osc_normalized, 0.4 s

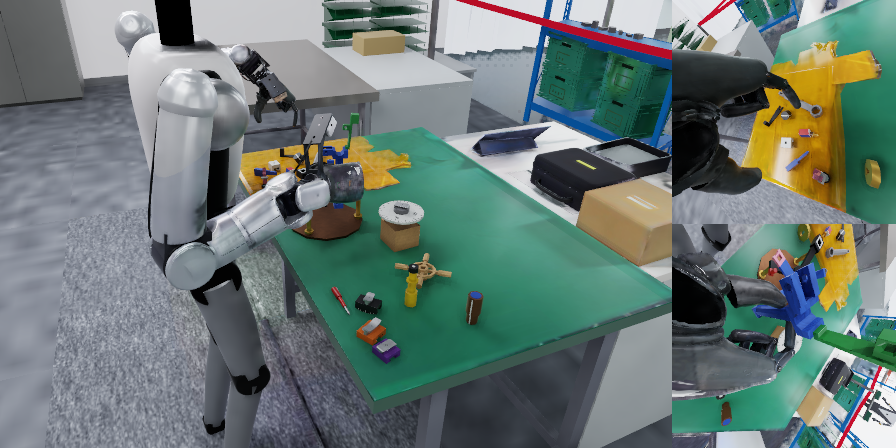R 343 -155 250, 33 88 -35, 94 -35 0, 16, tips 64 135 59, 40 128 141, 26 99 68, 2 107 71, -20 113 68. L 379 342 195, -22 -21 -95, -92 36 13, 96, tips 66 -97 113, 1 -168 154, -8 -97 68, -29 -99 69, -49 -97 67. Camera -161 -1176 768, 38 77 -51, 90 -44 0

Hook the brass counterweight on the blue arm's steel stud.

[0.008, 0.133, -0.020, -0.008, -0.001, -0.025, 1.00, 0.000, 0.000, 0.000, 0.000, 0.000, 0.000, 0.000, 0.000, 0.000, 0.000, 0.000, 0.000, 0.000, 0.000, 0.000, 0.000, 0.000, 0.000, 0.000, 0.000, 0.000, -1.00, 0.000, 0.000, 0.000, 0.000, 0.000, 0.000, 0.000, 0.000, 0.000, 0.000, 0.000, 0.000, 0.000, 0.000, 0.000]
